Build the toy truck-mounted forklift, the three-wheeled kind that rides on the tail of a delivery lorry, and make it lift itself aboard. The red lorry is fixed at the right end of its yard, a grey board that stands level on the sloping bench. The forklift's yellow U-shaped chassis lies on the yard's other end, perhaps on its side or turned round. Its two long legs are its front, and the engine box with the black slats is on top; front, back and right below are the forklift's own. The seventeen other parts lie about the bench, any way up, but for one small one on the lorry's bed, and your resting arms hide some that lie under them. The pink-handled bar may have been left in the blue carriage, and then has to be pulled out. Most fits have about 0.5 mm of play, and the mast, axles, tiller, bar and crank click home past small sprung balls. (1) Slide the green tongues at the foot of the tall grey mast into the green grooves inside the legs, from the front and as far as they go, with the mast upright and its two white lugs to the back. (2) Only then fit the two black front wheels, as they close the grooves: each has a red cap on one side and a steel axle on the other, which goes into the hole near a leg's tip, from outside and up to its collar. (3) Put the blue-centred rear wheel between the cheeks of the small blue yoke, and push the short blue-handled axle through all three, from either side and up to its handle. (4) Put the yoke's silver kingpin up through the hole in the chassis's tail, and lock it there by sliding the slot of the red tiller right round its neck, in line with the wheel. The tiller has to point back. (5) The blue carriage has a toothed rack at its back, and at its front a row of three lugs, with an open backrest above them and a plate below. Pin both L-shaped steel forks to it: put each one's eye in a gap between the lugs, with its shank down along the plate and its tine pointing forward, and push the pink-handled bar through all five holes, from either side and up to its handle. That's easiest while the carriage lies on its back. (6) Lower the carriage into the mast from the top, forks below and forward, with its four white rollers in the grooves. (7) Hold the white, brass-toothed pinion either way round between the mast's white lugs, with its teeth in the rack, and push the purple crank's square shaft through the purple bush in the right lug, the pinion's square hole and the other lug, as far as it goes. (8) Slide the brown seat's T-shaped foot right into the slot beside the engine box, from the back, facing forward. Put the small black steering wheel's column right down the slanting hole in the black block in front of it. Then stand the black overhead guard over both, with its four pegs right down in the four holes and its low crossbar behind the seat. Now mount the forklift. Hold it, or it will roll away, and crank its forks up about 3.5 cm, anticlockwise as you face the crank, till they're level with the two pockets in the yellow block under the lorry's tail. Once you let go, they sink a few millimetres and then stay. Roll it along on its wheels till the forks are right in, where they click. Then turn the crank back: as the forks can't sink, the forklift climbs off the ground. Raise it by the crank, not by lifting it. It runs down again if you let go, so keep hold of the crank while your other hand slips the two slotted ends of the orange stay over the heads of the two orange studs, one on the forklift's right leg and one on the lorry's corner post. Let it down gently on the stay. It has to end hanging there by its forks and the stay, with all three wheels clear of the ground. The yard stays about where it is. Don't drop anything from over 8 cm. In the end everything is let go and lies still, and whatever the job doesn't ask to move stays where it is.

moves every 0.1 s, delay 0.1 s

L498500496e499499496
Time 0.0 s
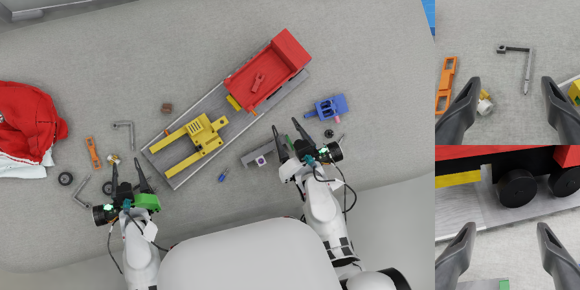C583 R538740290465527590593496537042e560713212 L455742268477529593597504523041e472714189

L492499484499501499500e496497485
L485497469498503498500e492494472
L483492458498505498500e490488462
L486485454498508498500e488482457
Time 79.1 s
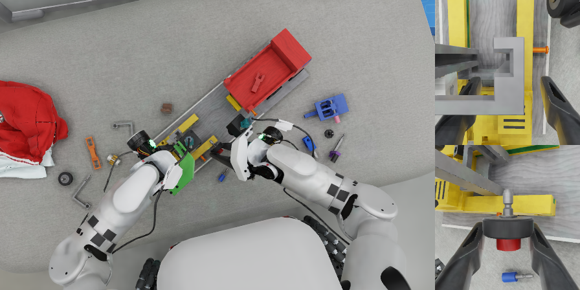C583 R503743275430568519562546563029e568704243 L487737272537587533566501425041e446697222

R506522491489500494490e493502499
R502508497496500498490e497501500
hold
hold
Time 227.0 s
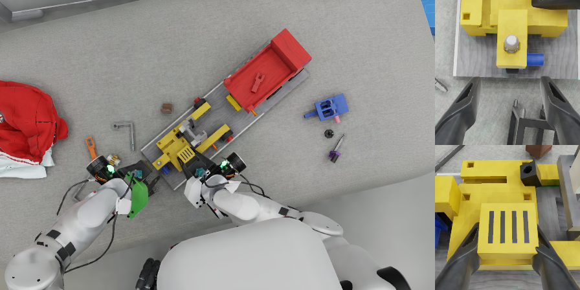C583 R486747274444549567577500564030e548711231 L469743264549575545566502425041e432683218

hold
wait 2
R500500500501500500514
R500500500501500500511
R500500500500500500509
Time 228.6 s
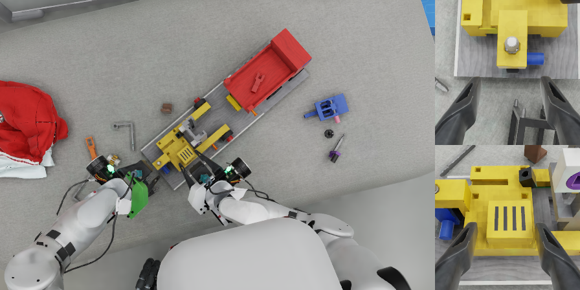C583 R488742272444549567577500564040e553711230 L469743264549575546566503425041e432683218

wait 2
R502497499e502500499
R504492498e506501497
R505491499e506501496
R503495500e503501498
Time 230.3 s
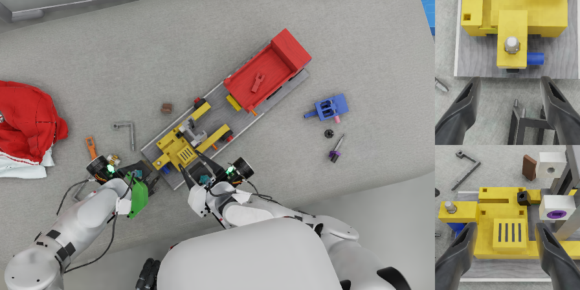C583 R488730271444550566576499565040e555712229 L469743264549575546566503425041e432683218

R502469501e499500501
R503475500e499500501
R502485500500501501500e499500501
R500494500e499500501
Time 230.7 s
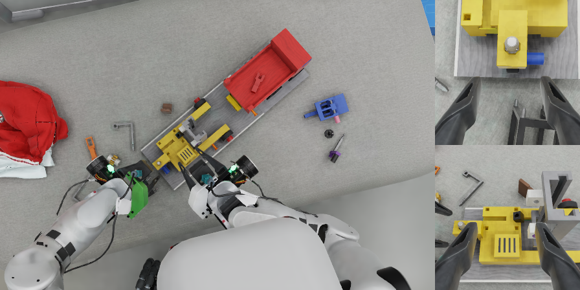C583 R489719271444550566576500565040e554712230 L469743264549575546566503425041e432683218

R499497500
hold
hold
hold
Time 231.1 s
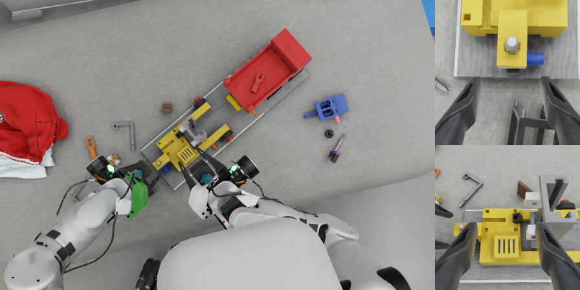C583 R489718271444549567577500564040e554711230 L469743264549575546566503425041e432683218

hold
R502501505500502499500e499499502
R509505520499507495500e497498506
R519509538497513491500e494495512
R528511551494518489500e491493518
R537511557490523489500e489490521
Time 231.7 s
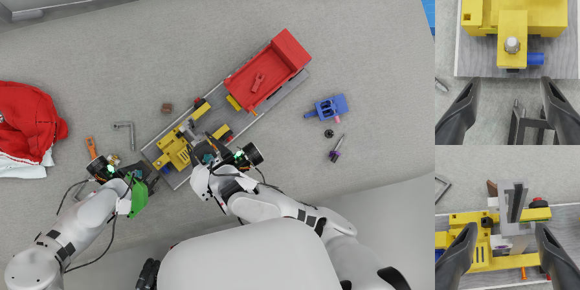C583 R495721282459557571585495553040e552710234 L469743264549575546566503425041e432683218

R543509555486526491500e488487523
R545509547482526495500e488485523
R543509535479525498500e488484521
R535509522477522501500e488483519
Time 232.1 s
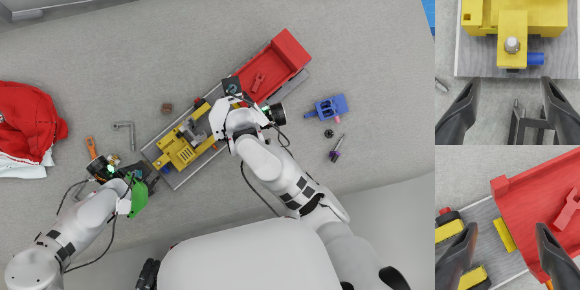C583 R514726303493576564598493520040e547705243 L469743264549575546566503425041e432683218

R525508511477518504500e490484517
R516507503480513506500e492486514
R508505499484509506500e494489509
R503503498490505504500e496493506
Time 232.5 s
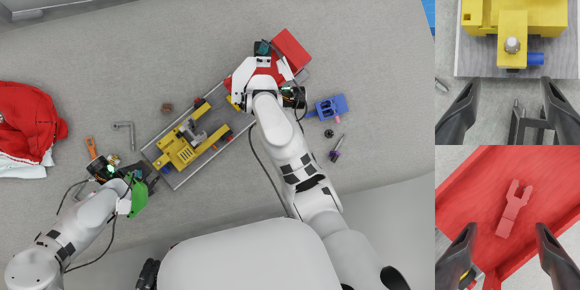C583 R524729307501593537600501496040e544699249 L469743264549575546566503425041e432683218

R501501499497502501500e499497502
R500501500
hold
hold
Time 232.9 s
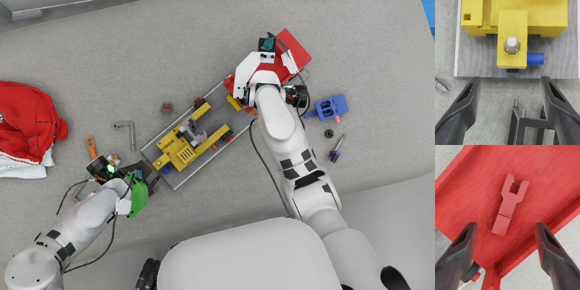C583 R524730307500595532600502493040e543697251 L469743264549575546566503425041e432683218

hold
R500501500499500500485
R501502500499500500485
R501503500500500500492
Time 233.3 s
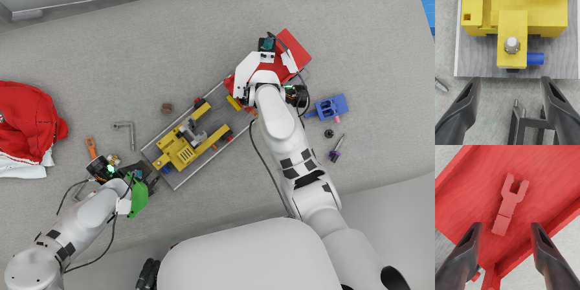C583 R524730307500595532600502493030e543697251 L469743264549575546566503425041e432683218

R501503500
R500504500
R500504500
R500503501
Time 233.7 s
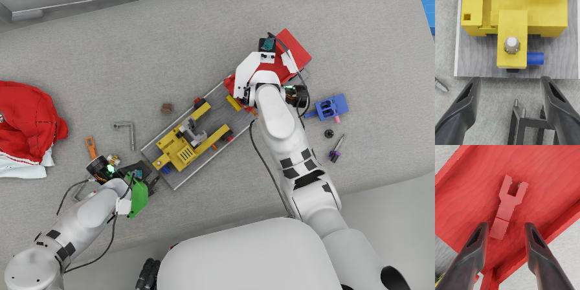C583 R524731307500595532600502493026e543697251 L469743264549575546566503425041e432683218

R500503501
R499502501
R499503500e505499503
R500503500e505499503
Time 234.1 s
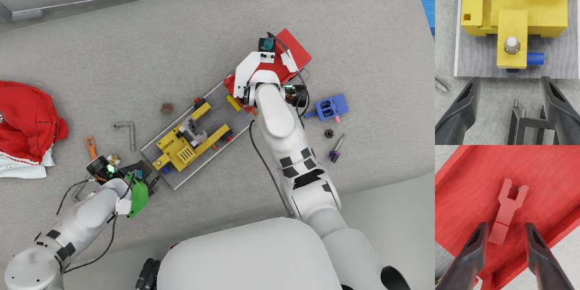C583 R524732307500595532600503493026e543697251 L469743264549575546566503425041e432683218

R503503502
R501503502
R500503501
R499502500
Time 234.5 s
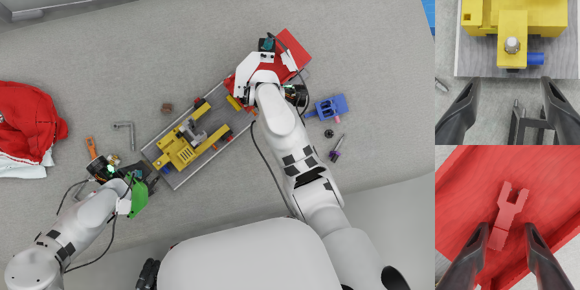C583 R525733308500595532600502493026e544696252 L469743264549575546566503425041e432683218

R499502500
R499502501
R500502501
R500502500
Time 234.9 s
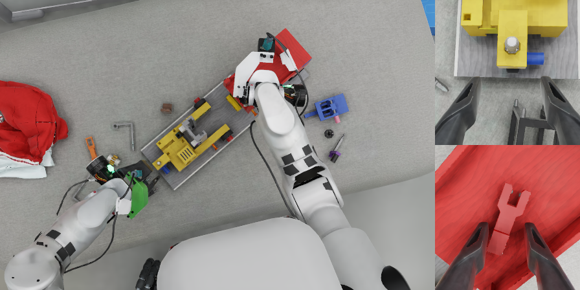C583 R524734308500595532600502493026e543696252 L469743264549575546566503425041e432683218

hold
hold
hold
hold
R499501500499499500474
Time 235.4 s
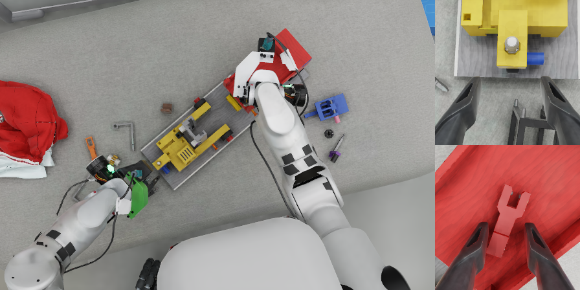C583 R524735308500595532600502493026e543696252 L469743264549575546566503425041e432683218

R500500500500499500474
R500499501501500500488
R501501500500500500491
R500500500500500500491
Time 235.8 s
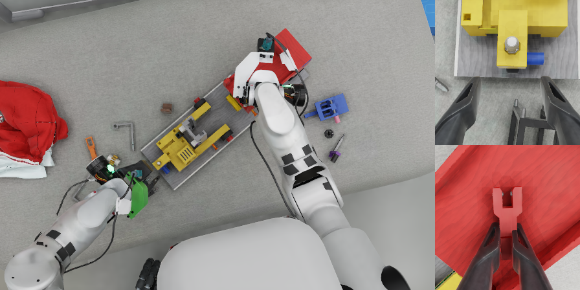C583 R524735308500595532600502494009e543696252 L469743264549575546566503425041e432683218

R500499500500500500491
hold
hold
hold
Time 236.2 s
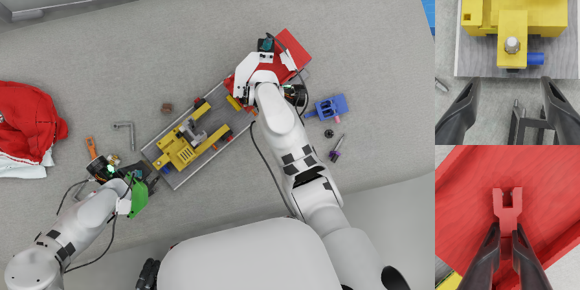C583 R524735308500595531600502494009e543696252 L469743264549575546566503425041e432683218

hold
R500497501
R500494500
R500490500
R500488500
R500489500
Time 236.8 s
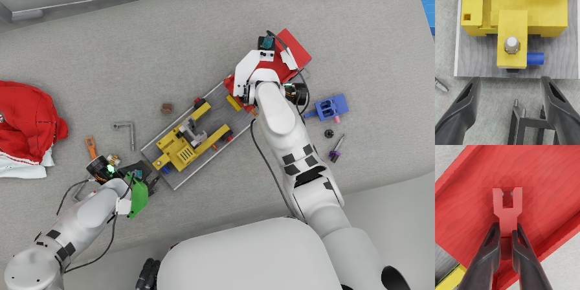C583 R524732308500595531600502494009e544696252 L469743264549575546566503425041e432683218

R500490501
R500495500
hold
hold
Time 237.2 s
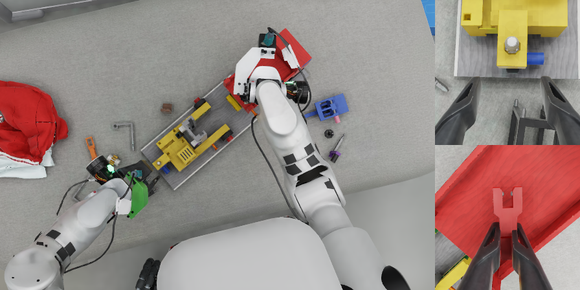C583 R524728308500595532600502494009e544695253 L469743264549575546566503425041e432682218

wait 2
L499494502e498497499
L498478504500499500500e493488497
L498461504e489478493
L499453502e488474490
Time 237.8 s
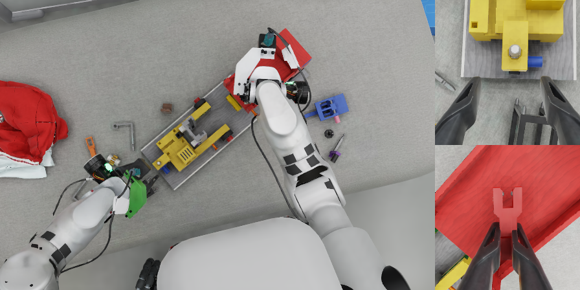C583 R524729308500595532600502494009e544695253 L468735265548575545567502425041e430678216

L501456499e490477489
L501470498e494485491
L500488499e498494496
L500497500
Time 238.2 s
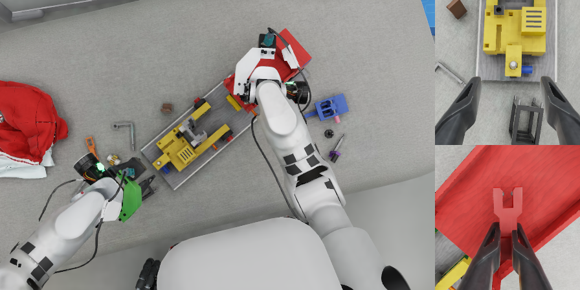C583 R524729308500595532600502494009e544695253 L469723264548575546567503426041e427671213

hold
hold
hold
L503501500499500498500e501502501
L512504499497500492500e503507504
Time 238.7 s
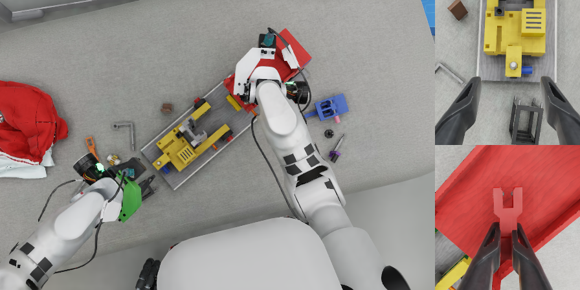C583 R524729308500595532600502494009e544695253 L469722264549574546567502426041e427672213

L524509498493498485500e506514508
L534511497490496479500e509521510
L542511496487494473500e512527509
L547511496484491468500e516533507
